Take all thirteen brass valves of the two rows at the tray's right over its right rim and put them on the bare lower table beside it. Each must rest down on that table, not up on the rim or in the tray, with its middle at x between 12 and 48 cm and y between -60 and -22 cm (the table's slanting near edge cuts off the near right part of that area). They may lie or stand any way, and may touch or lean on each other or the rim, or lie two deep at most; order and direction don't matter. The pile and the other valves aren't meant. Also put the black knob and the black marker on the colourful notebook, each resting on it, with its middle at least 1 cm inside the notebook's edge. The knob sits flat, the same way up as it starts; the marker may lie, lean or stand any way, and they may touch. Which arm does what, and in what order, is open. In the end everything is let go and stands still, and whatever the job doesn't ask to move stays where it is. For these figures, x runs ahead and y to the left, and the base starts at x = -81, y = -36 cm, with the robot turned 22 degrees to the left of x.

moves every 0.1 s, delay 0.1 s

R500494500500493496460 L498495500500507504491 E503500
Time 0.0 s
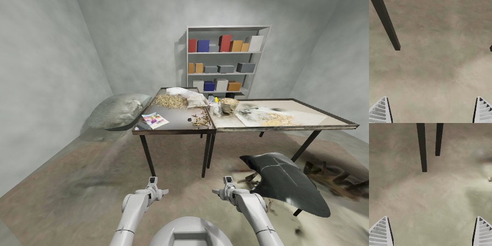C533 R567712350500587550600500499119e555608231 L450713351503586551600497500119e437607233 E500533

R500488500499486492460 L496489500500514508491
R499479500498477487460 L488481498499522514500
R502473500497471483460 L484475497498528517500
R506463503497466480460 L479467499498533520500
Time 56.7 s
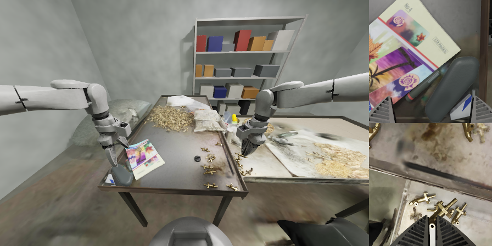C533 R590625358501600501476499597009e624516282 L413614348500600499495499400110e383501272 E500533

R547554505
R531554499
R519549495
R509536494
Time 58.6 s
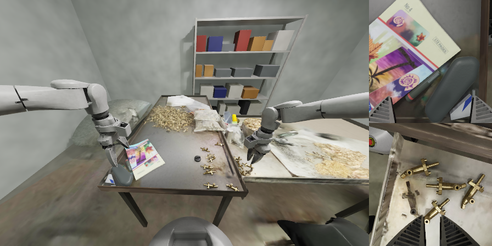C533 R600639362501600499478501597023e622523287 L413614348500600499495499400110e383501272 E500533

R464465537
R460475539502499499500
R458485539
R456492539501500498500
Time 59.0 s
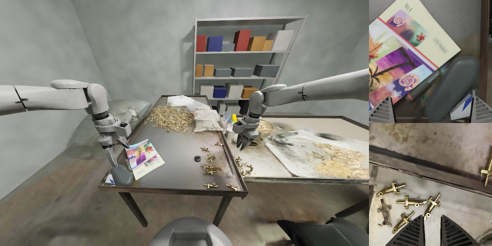C533 R583627378500600502477498597023e613519298 L413614348500600499495499400110e383501272 E500533

R456496540
R462500533501500499500
R468504526
R479504517
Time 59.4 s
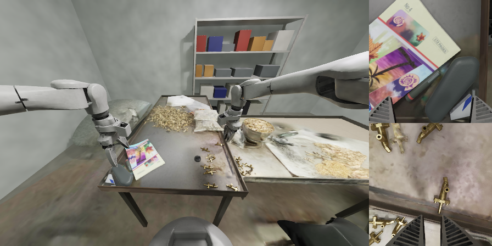C533 R567625393501600504478496597023e600521310 L413614348500600499495499400110e383501272 E500533

R485504512501499500500
R493503505
R498501502
hold
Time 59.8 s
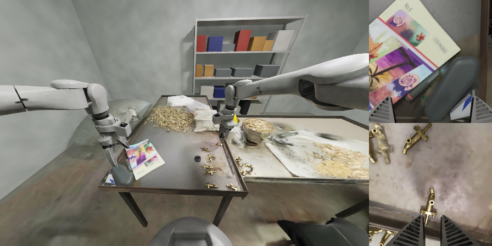C533 R564626395501600505477496597023e594523313 L413614348500600499495499400110e383501272 E500533

hold
R493503500
R487505498499500500500
R486512497
R490518498
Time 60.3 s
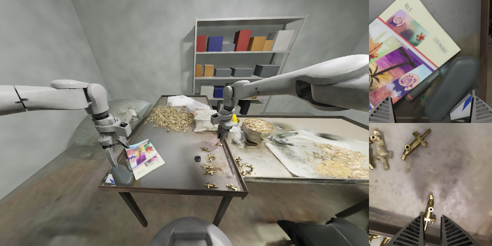C533 R560628395501600504477496597023e593524314 L413614348500600499495499400110e383501272 E500533

R495519499
R498516499
R500511500e495500502
R500507501e495498502
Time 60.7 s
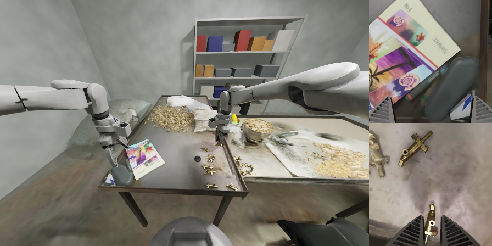C533 R557635394500600503477497597023e591527315 L413614348500600499495499400110e383501272 E500533

R505502502500500498477
R505501501500500499477
R506502498500500499491
R506502498500501499491
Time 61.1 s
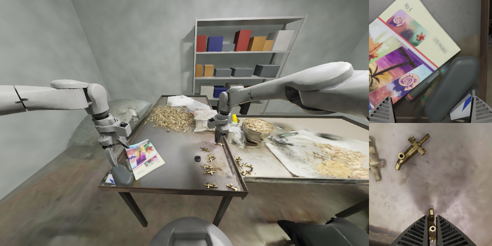C533 R556635395500600504477496597010e590526315 L413614348500600499495499400110e383501272 E500533

R506502499500501499491
R506495499
R505488499
R506477499
